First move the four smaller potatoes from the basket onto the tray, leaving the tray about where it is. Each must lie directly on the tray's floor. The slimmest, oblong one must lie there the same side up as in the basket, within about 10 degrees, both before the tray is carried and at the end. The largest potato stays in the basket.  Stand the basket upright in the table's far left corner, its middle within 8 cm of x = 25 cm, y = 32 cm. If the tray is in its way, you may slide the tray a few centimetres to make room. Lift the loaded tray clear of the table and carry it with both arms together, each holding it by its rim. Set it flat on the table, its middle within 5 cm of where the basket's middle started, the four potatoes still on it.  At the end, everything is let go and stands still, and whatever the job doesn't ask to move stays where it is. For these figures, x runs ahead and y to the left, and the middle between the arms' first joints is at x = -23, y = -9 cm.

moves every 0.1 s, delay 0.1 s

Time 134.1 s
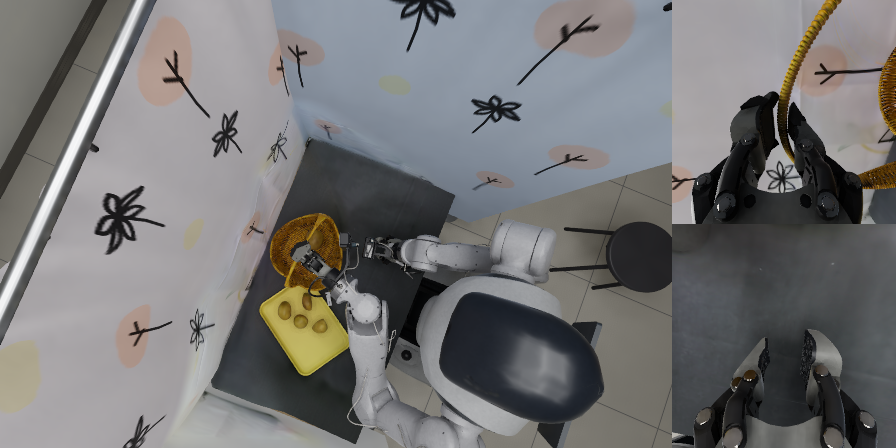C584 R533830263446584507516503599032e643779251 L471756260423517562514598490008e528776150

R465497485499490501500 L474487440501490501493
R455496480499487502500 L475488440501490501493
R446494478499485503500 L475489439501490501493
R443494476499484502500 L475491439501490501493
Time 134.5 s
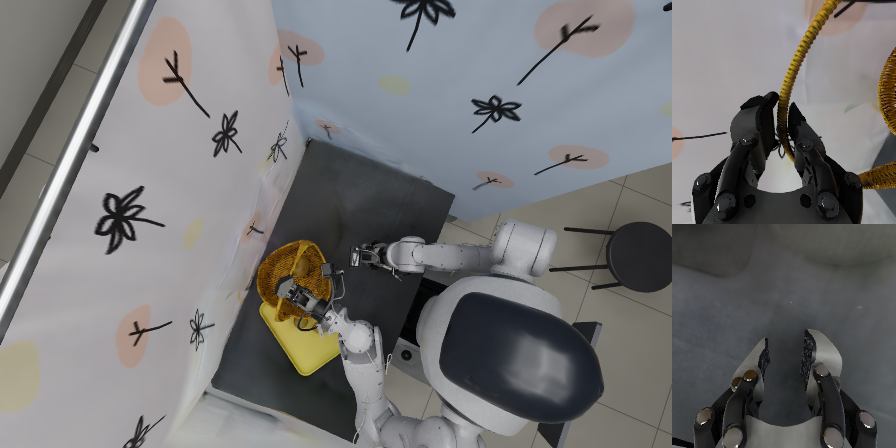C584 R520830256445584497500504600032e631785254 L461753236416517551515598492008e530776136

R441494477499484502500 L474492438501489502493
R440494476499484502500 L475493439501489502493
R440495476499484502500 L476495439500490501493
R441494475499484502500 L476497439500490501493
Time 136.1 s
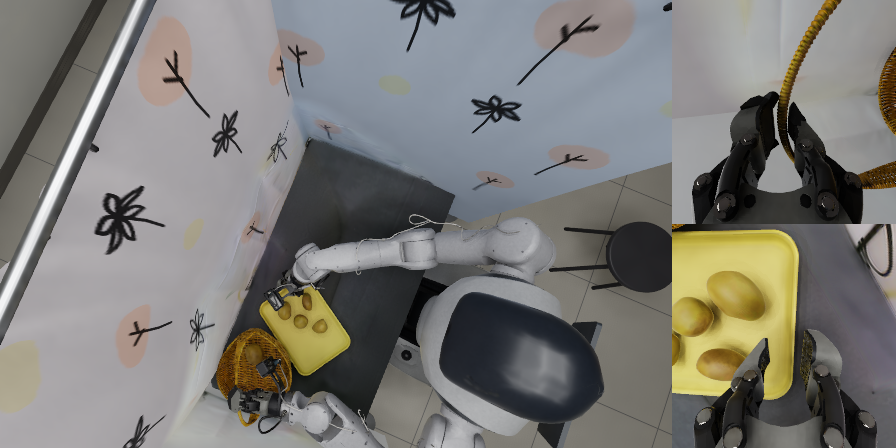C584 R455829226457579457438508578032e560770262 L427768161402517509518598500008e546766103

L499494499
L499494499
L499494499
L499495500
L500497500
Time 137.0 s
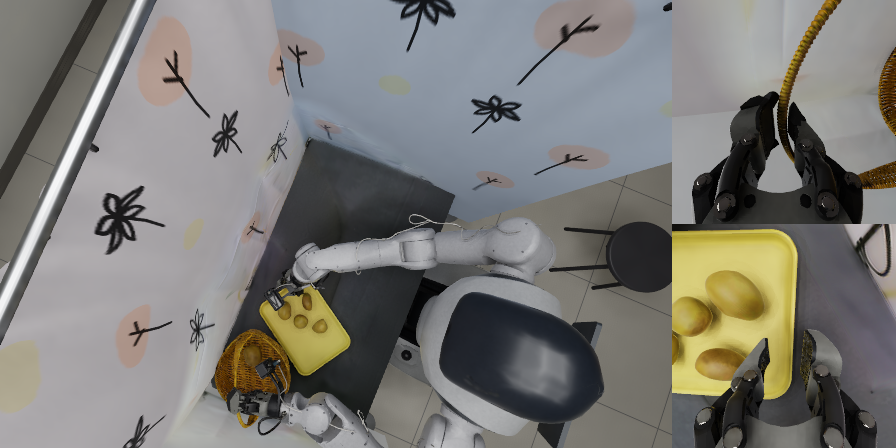C584 R455829227457579457438508578032e560770262 L427767161402516509516599500008e546765103

hold
L499507501495499499493
L499515501490499498493
L499517501493500497493
L500514501497500498493
L500508501
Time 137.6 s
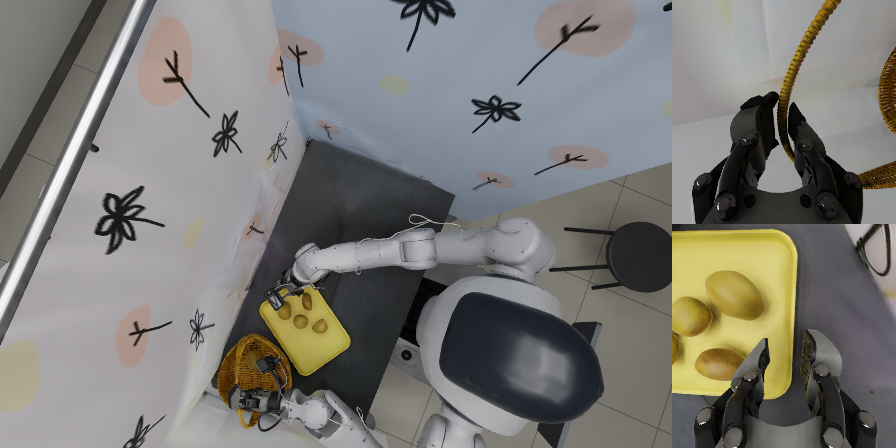C584 R455829227457579457438508578032e560770262 L426771161402519507518598492008e545765103

L500504501
L500503500
L500503500
L500503500
L500502500
L500502500
L500502500
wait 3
L501501500500500500525
L501501500500500500525
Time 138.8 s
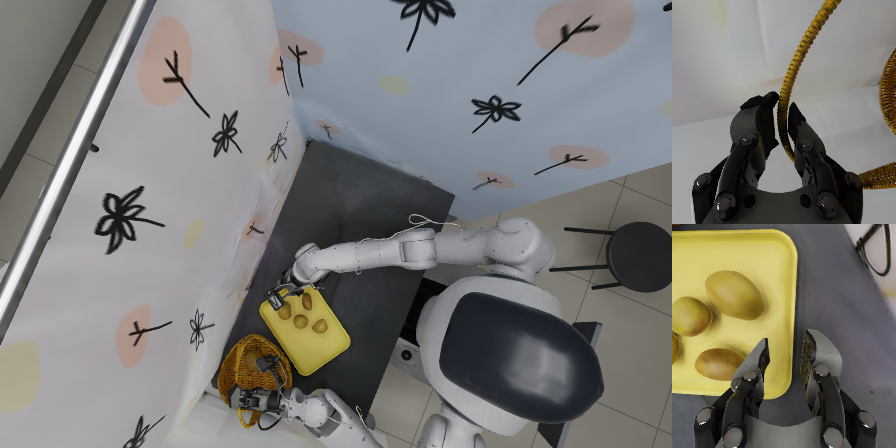C584 R455829227457579457438508578032e560770262 L426772161402519506518598491010e545765103

L500501500500500500519
hold
hold
hold
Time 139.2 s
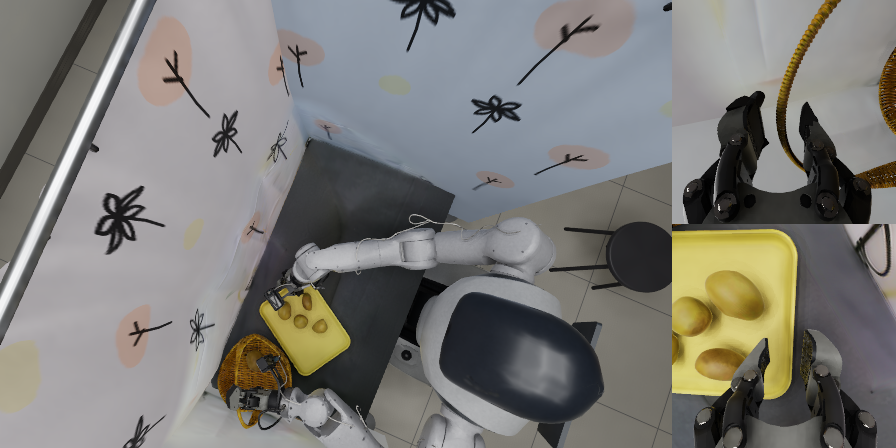C584 R455829227457579457438508578032e560770262 L426772161402519506518598491031e545765103

hold
L505499500
L510498499
L515498499501499500500
L519498499502499500500
L531504501507496501500
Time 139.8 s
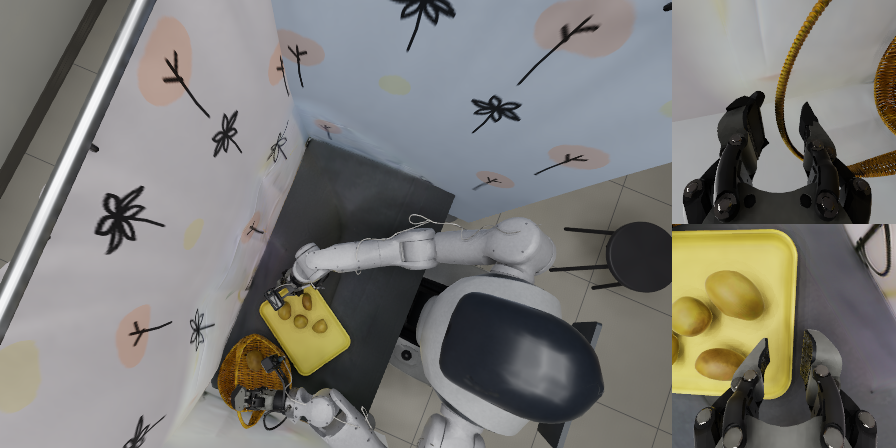C584 R455829227457579457438508578032e560770262 L431772161402519506519598492031e549765103

L542510502511493501500
L544524506517491500500
L540530508521488500500
L536534508523488499500
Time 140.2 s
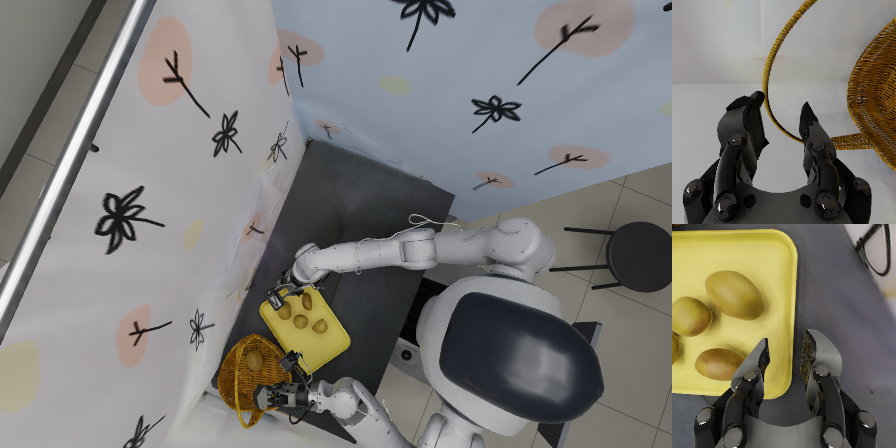C584 R455829227457579457438508578032e560770262 L448778162401515495514597518031e564770107

L533533508523489499500
L531534503523489498500
L531533502524490498500
L531531500524492497500
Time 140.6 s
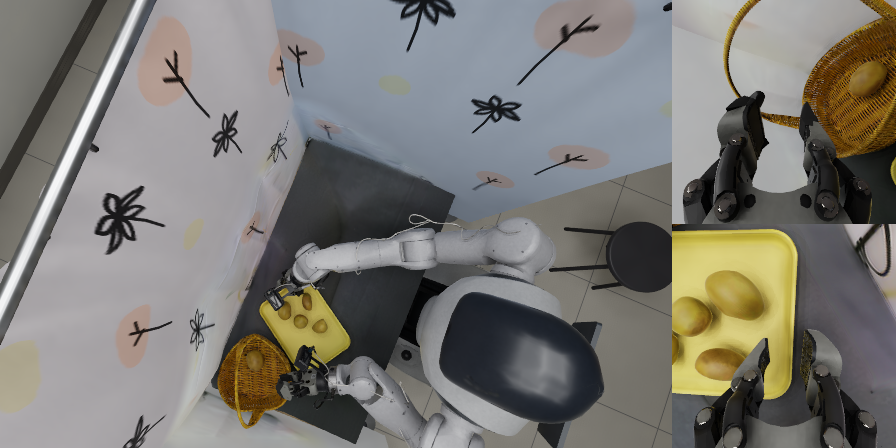C584 R455829227457579457438508578032e560770262 L458788165403518486509587549031e577774116

L531531498523493496500
L530529495523494496500
L528528494524495495500
L525526492524495494500
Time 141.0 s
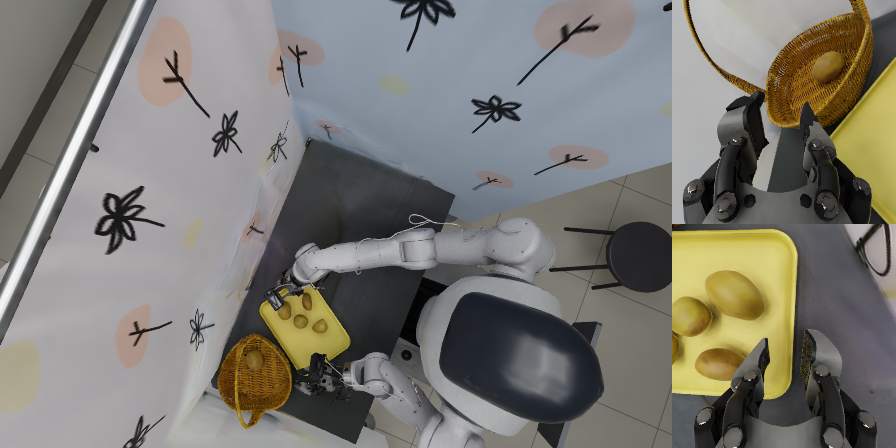C584 R455829227457579457438508578032e560770262 L470799164405528485506563578031e589771119

L522525490524495495500e525485499
L520524490524495494500e524485501
L519524489523494493500
L515519492522492492500
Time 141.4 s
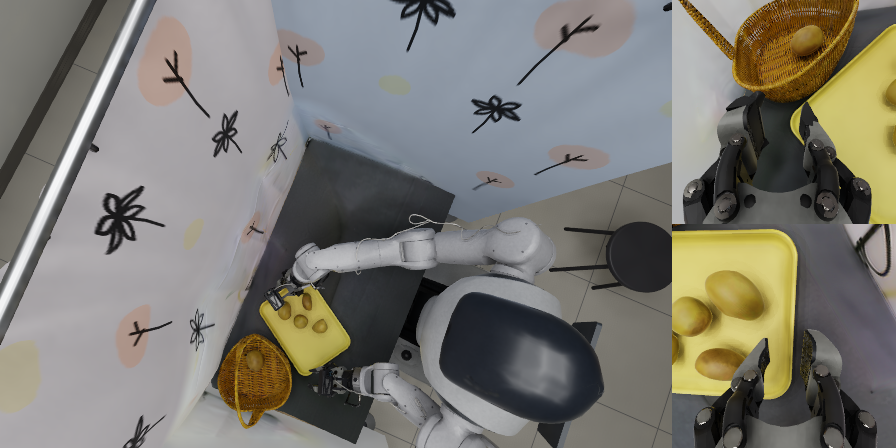C584 R455829227457579457438508578032e560770262 L479809162409541491504529596031e598765119

L514517495522491491500
L512511500520489490500
L512510502519488489500
L509507507518486488500
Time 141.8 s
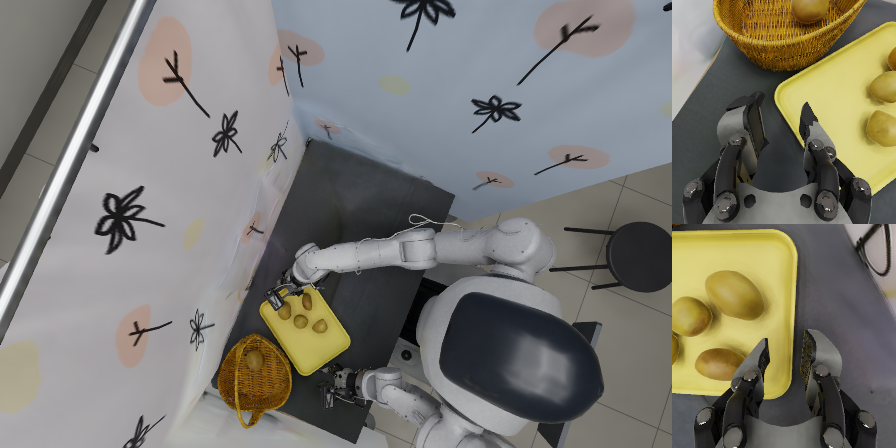C584 R455829227457579457438508578032e560770262 L485815160417556494492498600031e604764123

L508506508516485487500
L505507513515486488500
L504512513513487489500e497513537
L501517510508491493500e498509533
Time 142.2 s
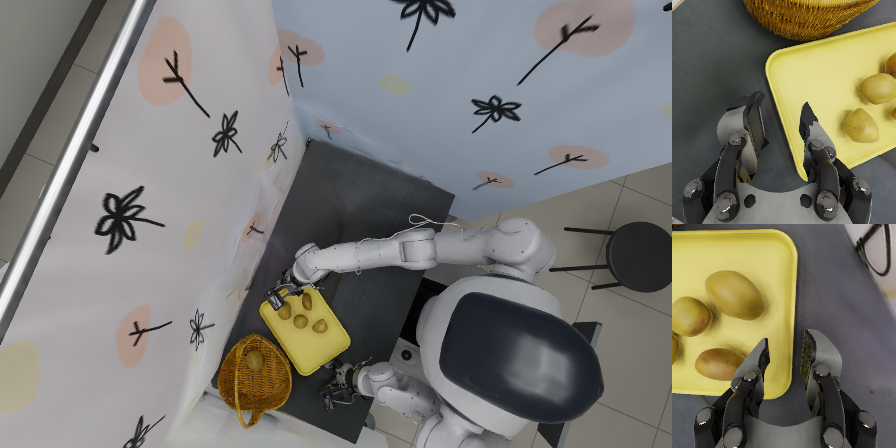C584 R455829227457579457438508578032e560770262 L488819164432572492469480593031e605767133

L500522505504495496500
L500514501502498498500
L499503500
L498499500
